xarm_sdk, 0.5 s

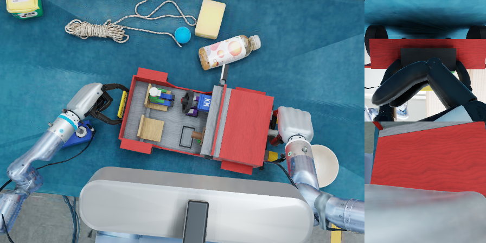R 389 -212 122, -13 58 -80, 98 -7 -21, 16, tips -29 100 107, -50 113 131, -53 87 95, -55 85 65, -70 83 53. L 419 200 72, -8 -96 -26, 100 -8 0, 80, tips 28 85 133, 44 150 141, 38 76 82, 48 74 63, 62 70 51. Camera 222 6 1112, 17 2 -99, 12 -99 0
right.set_servo_cartesian([388.8, -211.7, 122.3, -165.5, -34.1, 77.9])
right.set_gripper_position(143)
right.move_thumb(-28.7, 100.1, 107.1)
right.move_index(-50.0, 112.6, 130.8)
right.move_middle(-52.5, 86.8, 95.0)
right.move_ring(-55.1, 84.7, 64.8)
right.move_little(-70.4, 82.6, 53.0)
left.set_servo_cartesian([418.8, 199.5, 72.2, -179.4, 74.6, 85.7])
left.set_gripper_position(711)
left.move_thumb(28.2, 85.3, 132.8)
left.move_index(43.7, 149.6, 140.6)
left.move_middle(38.1, 75.7, 82.2)
left.move_ring(48.3, 74.5, 63.3)
left.move_little(62.3, 70.0, 51.0)

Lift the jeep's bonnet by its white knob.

right.set_servo_cartesian([388.0, -211.1, 152.7, -166.2, -30.8, 78.4])
right.set_gripper_position(0)
left.set_servo_cartesian([418.2, 198.5, 72.2, -179.6, 74.9, 85.4])
left.set_gripper_position(315)
left.move_index(43.8, 148.9, 140.7)
